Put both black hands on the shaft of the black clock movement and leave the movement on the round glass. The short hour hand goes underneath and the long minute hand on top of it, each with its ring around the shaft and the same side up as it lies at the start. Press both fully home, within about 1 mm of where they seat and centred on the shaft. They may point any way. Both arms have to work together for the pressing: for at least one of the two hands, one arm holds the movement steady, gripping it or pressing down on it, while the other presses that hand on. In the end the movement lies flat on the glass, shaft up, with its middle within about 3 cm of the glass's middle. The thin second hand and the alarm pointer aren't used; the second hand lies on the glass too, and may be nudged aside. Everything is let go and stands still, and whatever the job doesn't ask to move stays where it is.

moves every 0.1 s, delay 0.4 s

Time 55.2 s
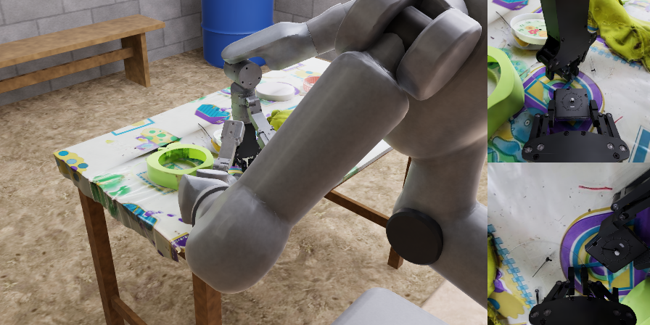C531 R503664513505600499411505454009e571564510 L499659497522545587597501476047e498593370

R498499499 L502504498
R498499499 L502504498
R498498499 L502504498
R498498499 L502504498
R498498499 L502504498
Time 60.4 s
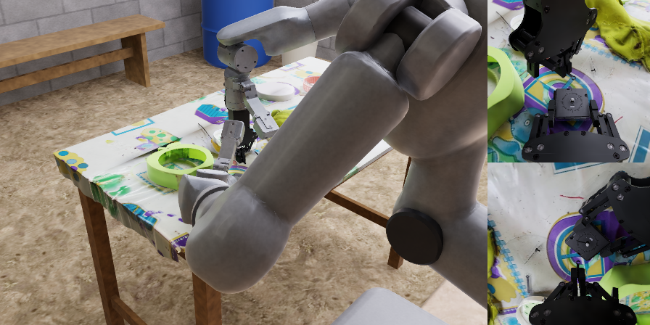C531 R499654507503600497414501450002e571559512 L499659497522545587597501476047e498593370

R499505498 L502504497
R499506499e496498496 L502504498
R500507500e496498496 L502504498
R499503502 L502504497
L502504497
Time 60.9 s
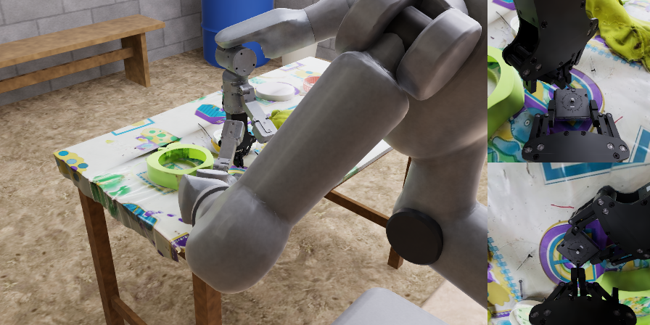C531 R497654503502600497414500449002e570559511 L499659497522545587597501476047e498593370

L502504498
L502504498
L502504498
L502504497
L502504497
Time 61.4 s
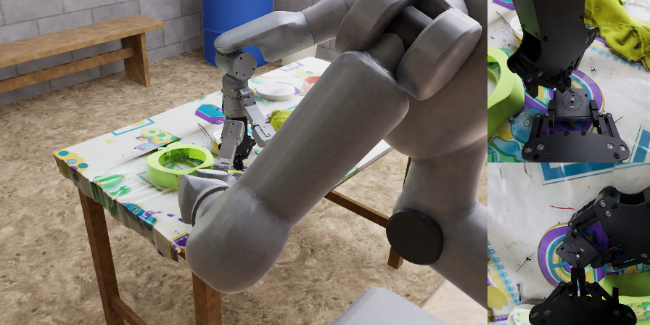C531 R497656503502600497414500449002e569559509 L499659497522545587597501476047e498593370

L502504498
L502504498
R500502500 L502504497
R501503501 L502504497
R501505500 L502504498
R501506501 L502504498
R501507500 L502504498
R501507500 L502504497
R501506500 L502504497
R501505500 L502504498
R501505500 L502504498
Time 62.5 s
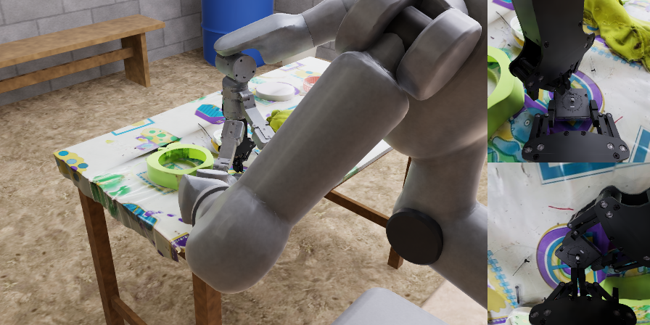C531 R497658503502600497414500449002e568560509 L499659497522545587597501476047e498593370

R500506500 L502504497
R501504500 L502504497
R501502500 L502504498
L502504498
L502504497
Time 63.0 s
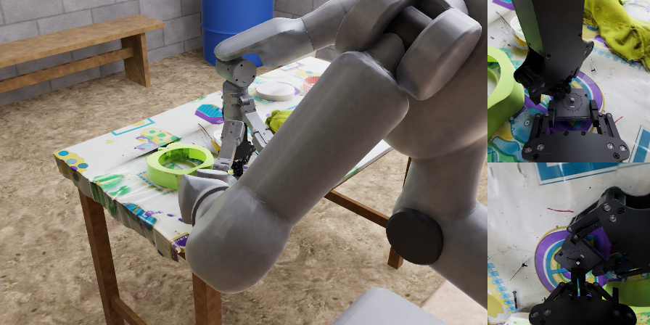C531 R497660503502600497414500449002e568561508 L499659497522545587597501476047e498593370

L502504497
L502504498
L502504498
L502504498
R501500501499500500514 L502504497
R501498501499500500509 L502504497
R500493501499500500505 L502504498
R500489500 L502503498
R506489515501502500500 L502503498
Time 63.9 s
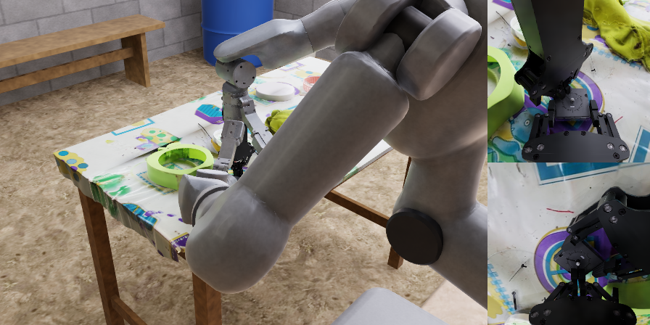C531 R497661503502600497414500448004e568561507 L499659497521545587597501476047e498593370

R512491528502503499500 L502504498
R511494527501503499500 L502504498
R511497525501503499500 L502503498
R513498529501504499500 L502503498
R511498526501503499500 L502504497
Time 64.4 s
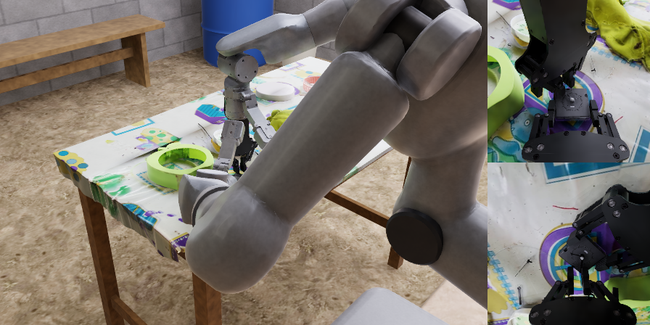C531 R499658506502600497414500449011e570560511 L499659497521545587597501476047e498593370

R511500524501503499500 L502504498
R511501524501503499500 L502503498
R512502526501503499500 L502503498
R507501517 L502504498
R505503512501502500500 L502504497
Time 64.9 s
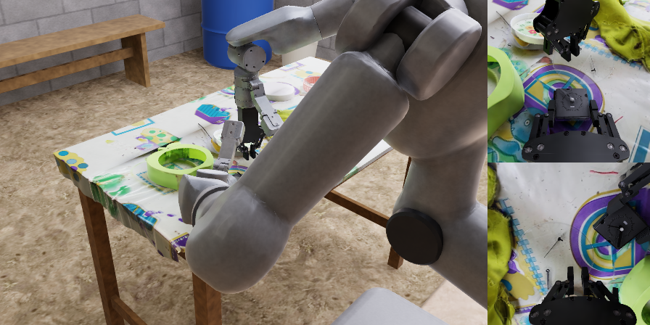C531 R505657518504600498411502454011e574558517 L499659497521545587597501476047e498593370

R504505511 L502503498
R505506512 L502503498
R505505510500501499500 L502504498
R504504508 L502504498
R503504506501502499500 L502503497
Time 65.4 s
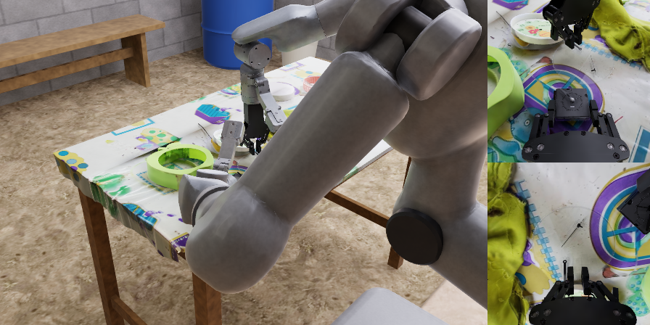C531 R508658526504600499410503457011e577558519 L499659497521545587597501476047e498593370

R502503504 L502503497
R502503505 L502504498
R502503506 L502504498
R501502504 L501504497
L501504497
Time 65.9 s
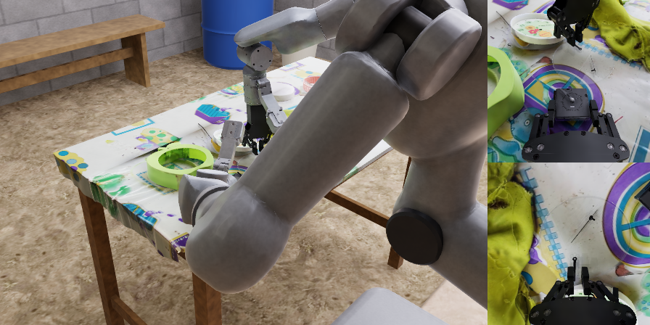C531 R510661530505600500409505459011e577560519 L499659497521545587597501476047e498593370

L501503498
L502503498
L502504498
L501504498
L501503497
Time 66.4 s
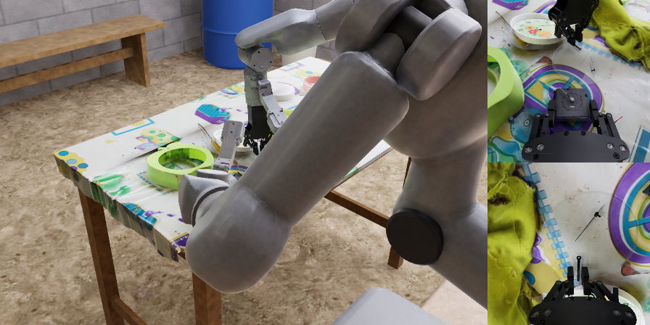C531 R511662532505600500409505460011e577560518 L499659497522545587597501476047e498593370

L501503497
L502503498
R500503499 L502504498
R500505498 L501504498
R500504497 L501503497
R500504499 L501503497
R499505500 L502503498
R500504500 L502503498
R500504499 L501504498
R500504500 L501504498
R500504500 L501503497
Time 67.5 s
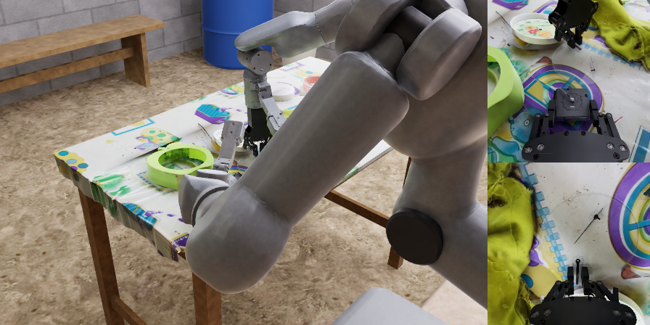C531 R511663532505600500409505459011e576561518 L499659497522545587597501476047e498593370

R500504500 L501503497
R501503499 L502503498
R502503499 L502503498
R502503499 L501503498
R502503499 L501503498
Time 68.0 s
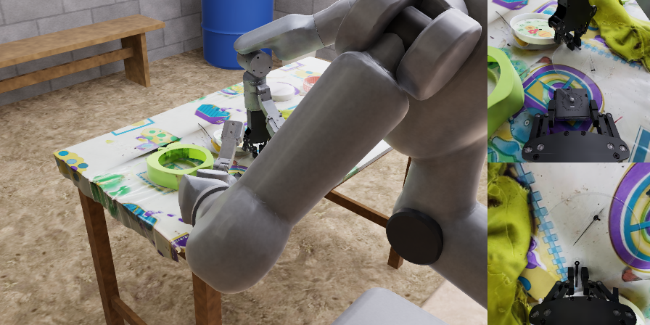C531 R510665532505600500409505459010e576562516 L499659497522545587597501476047e498593370

R502503499 L502504497
R502503499 L502503497
R502503499 L501503498
R502503499 L501503498
R502503499500500500495 L501504498
R502503499500500500495 L501504498
R503502499499500500495 L501503497
R502501501 L501503497
R502501501 L501503498
R502501500 L501503498
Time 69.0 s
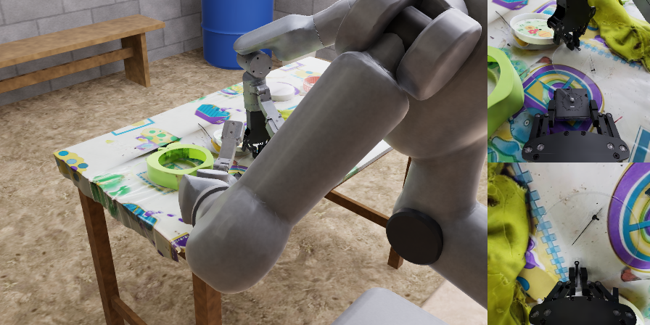C531 R510665531505600500409505459005e576563516 L499659497522545587597501476047e498593370

R502501500500501499508 L501503498
R502501500 L501504498
L501503498
L501503497
L501503497
